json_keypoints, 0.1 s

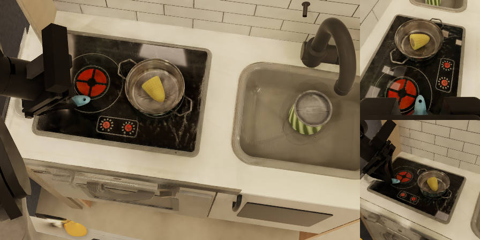R 365 110 18, 19 -68 -71, -96 -27 0, 16. Camera 98 -115 876, 29 4 -96, 14 -99 0
{"arm": {"points": [342.1, 191.5, 103.6, 382.2, 115.0, 18.5, 347.6, 105.2, 18.5]}}

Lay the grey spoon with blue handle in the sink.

{"arm": {"points": [342.5, 191.5, 124.6, 376.9, 113.3, 39.4, 354.2, 106.9, 39.4]}}
